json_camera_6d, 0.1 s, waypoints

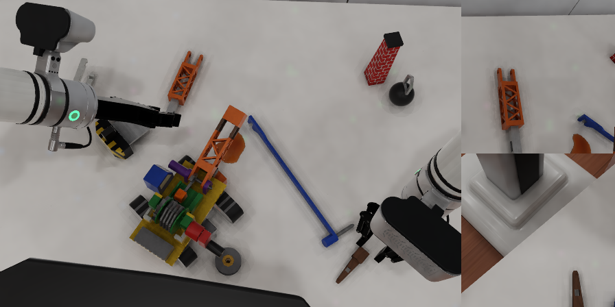R 205 133 703, -18 53 83, -73 -64 26, 25. L -101 -55 710, 57 3 82, 78 28 -55, 35. Camera 756, 0 -38 -93
{"right": {"position": [0.205, 0.133, 0.703], "rotation": [-0.665, 0.557, -0.497, -0.726, -0.639, 0.256], "gripper": 0.025}, "left": {"position": [-0.101, -0.055, 0.710], "rotation": [0.246, -0.960, -0.132, 0.785, 0.277, -0.555], "gripper": 0.035}}

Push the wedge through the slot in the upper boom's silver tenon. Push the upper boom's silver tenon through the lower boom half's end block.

{"right": {"position": [0.204, 0.132, 0.703], "rotation": [-0.658, 0.560, -0.503, -0.731, -0.635, 0.249], "gripper": 0.025}, "left": {"position": [-0.101, -0.090, 0.775], "rotation": [0.160, -0.944, -0.289, 0.916, 0.251, -0.313], "gripper": 0.035}}
